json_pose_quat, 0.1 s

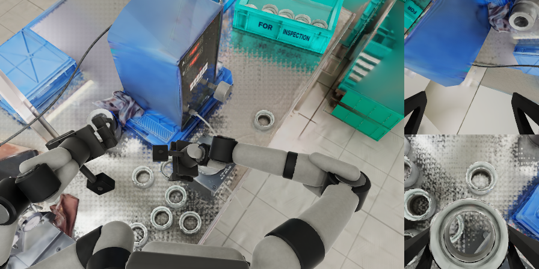R 314 91 155, -7 56 -83, 99 15 2, 69. L 281 238 446, 78 -4 -62, -29 86 -42, 89. Camera -38 -20 1115, 44 3 -90, 7 -100 1
{"right": {"position": [0.314, 0.091, 0.155], "rotation": [0.218, -0.620, -0.727, -0.198], "gripper": 0.069}, "left": {"position": [0.281, 0.238, 0.446], "rotation": [0.415, -0.228, 0.871, -0.131], "gripper": 0.089}}

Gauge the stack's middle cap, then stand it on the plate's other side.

{"right": {"position": [0.288, 0.122, 0.144], "rotation": [0.226, -0.624, -0.722, -0.197], "gripper": 0.028}}
